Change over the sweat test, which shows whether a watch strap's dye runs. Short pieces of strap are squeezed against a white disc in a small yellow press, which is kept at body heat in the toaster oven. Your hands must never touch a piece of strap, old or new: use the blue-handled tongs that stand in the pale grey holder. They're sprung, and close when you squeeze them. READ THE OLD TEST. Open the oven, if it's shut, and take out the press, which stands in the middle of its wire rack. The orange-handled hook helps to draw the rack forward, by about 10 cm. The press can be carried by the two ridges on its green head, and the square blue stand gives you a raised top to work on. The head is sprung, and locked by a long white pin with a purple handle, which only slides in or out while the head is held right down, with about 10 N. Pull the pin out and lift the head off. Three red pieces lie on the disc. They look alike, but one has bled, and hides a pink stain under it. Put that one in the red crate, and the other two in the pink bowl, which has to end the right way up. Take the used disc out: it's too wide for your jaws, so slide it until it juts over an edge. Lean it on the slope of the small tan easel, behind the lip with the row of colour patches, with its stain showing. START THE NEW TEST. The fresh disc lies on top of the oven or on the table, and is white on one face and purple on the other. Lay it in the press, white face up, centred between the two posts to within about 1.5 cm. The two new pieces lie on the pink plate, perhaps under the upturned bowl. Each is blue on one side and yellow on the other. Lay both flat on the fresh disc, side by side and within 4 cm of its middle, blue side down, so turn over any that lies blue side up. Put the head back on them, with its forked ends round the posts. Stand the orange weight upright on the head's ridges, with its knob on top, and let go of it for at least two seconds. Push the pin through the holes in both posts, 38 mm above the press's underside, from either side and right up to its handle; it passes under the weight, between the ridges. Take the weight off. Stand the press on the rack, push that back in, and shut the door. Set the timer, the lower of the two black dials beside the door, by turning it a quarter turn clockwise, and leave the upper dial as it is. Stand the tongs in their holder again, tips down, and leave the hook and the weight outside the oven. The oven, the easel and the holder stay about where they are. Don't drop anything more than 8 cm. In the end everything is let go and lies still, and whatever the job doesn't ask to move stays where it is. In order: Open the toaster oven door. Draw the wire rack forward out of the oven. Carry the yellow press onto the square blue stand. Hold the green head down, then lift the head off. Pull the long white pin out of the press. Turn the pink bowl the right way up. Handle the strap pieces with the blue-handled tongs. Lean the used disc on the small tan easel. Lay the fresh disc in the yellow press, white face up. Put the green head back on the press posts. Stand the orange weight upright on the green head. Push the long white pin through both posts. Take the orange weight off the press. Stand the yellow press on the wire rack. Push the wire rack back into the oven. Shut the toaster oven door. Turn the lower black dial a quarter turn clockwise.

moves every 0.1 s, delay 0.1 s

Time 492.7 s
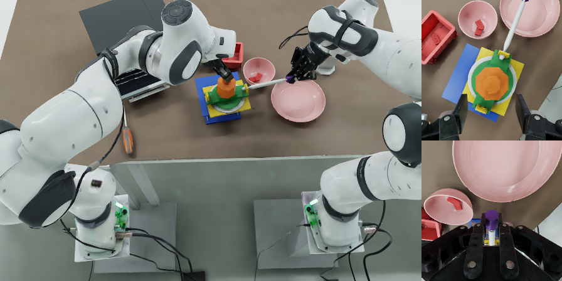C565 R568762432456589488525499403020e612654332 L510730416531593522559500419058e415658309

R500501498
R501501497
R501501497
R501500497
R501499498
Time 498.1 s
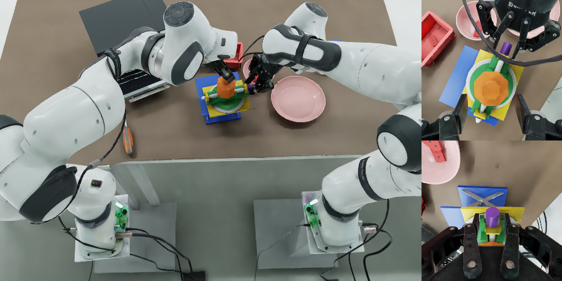C565 R532762423457589488525499403041e607654333 L512733417532593521558499419058e415657312

R506502500 L507533507
R506501500 L503524506
R505501499 L499515505502499503500
R510489500 L495507505503499503500
R515477501 L494503504503498503500
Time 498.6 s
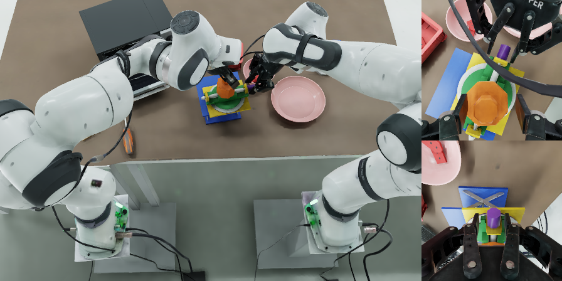C565 R533763424457589488524499403041e608654332 L516742417533592519557496418058e417656318

R524465503 L494501504504498503500
R531457504502501498500 L493502504504498503500
R527463502502501498500 L494501503503498503500
R533469500503503497500 L494501502502498502500
R538475500502504495500 L495500500
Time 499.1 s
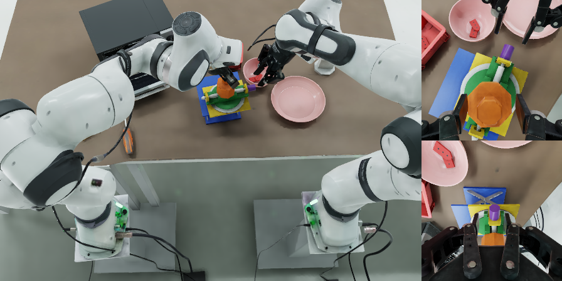C565 R540753426456589488524498403041e609654329 L515742419531593521558499418058e417656318

R544478501502506494500 L496500500
R548478501502507494500 L496499499
R549477501502507494500 L497499499
R546477500502507494500 L498499499
R534481499501506494500
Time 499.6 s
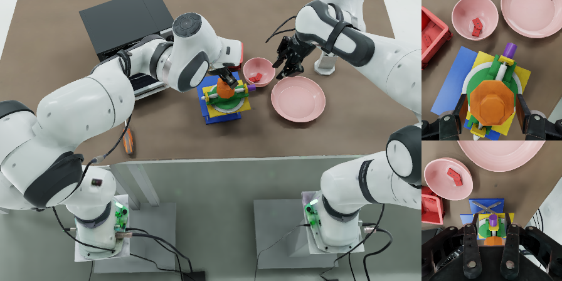C565 R558746429460591491519499402041e612655322 L514742419530593522559500419058e418656317

R528483499501506495500
R524486499501505495500
R523487499501505495500
R522488499501504496500
R519488498501504496500
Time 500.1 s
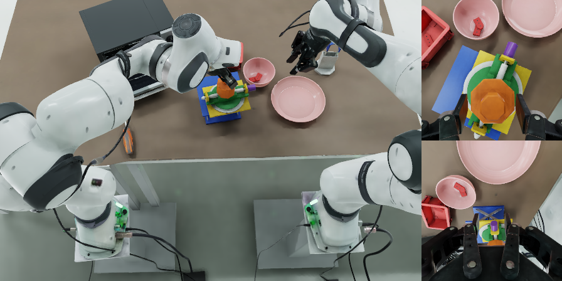C565 R566742430462592493515499401041e612655319 L514742419530593522559501419058e417656317

R517489497501504496500
R515489497502503496500
R514490497502503496500
R513490497501503497500
R513490496501503497500
